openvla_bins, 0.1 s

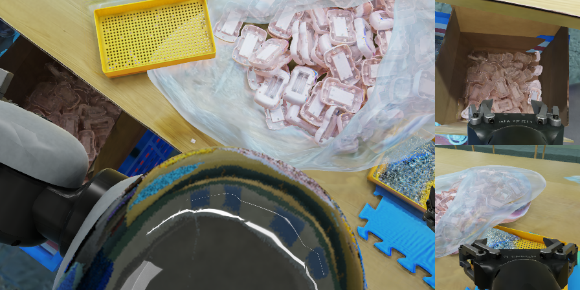R 432 84 876, 17 -67 72, 98 21 -3, 102. L -421 -67 1148, 9 -2 100, 90 42 -7, 72. Camera 1030, 0 -18 -98

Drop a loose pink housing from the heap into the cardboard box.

128 128 128 128 128 128 255 131 125 110 128 128 128 183
